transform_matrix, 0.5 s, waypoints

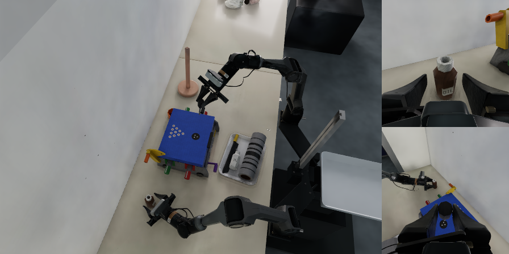R 440 -25 379, 50 68 -53, 81 -59 1, 25. L 577 338 55, 86 -38 -33, -41 -91 0, 66. Camera 316 639 1234, 13 -52 -84, -97 -25 0
right matrix: 0.308 0.809 0.501 0.440 0.437 -0.588 0.681 -0.025 0.845 0.009 -0.534 0.379; gripper: 0.025
left matrix: 0.301 -0.407 0.863 0.577 -0.133 -0.913 -0.385 0.338 0.944 0.000 -0.329 0.055; gripper: 0.066

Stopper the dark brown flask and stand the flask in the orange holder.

right matrix: 0.308 0.809 0.501 0.440 0.437 -0.588 0.681 -0.025 0.845 0.009 -0.535 0.379; gripper: 0.000
left matrix: 0.313 -0.393 0.865 0.583 -0.133 -0.920 -0.369 0.336 0.940 0.000 -0.340 0.052; gripper: 0.025
